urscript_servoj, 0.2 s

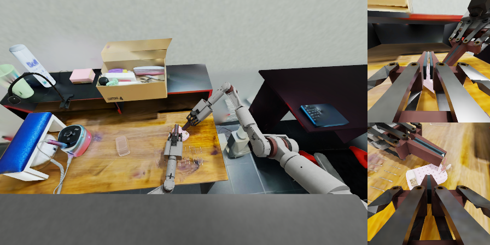R joints 148 -98 -84 -23 33 98 -112, 584 -13 43, -31 63 -71, 90 44 1, 0. L joints -79 -98 146 -75 106 54 -103, 576 31 62, 99 -7 -12, -7 -100 1, 5. Torso joints 625. Base. Head 0 55. Camera 114 -3 765, 58 -1 -82, 0 -100 1
servoj([2.5817, -1.7085, -1.4717, -0.4013, 0.5697, 1.7075, -1.9515]) # right
rq_move(255) # right
servoj([-1.3770, -1.7065, 2.5403, -1.3172, 1.8435, 0.9351, -1.7923]) # left
rq_move(240) # left
set_torso([0.625])
set_base([0.000, 0.000, 0.0000])
set_head([-0.0002, 0.9583])

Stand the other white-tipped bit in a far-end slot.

servoj([2.5765, -1.7104, -1.4782, -0.4097, 0.5644, 1.7092, -1.9504]) # right
servoj([-1.3778, -1.7065, 2.5403, -1.3139, 1.8448, 0.9358, -1.7948]) # left
rq_move(252) # left
set_base([0.000, 0.000, 0.0004])
set_head([0.0000, 0.9559])
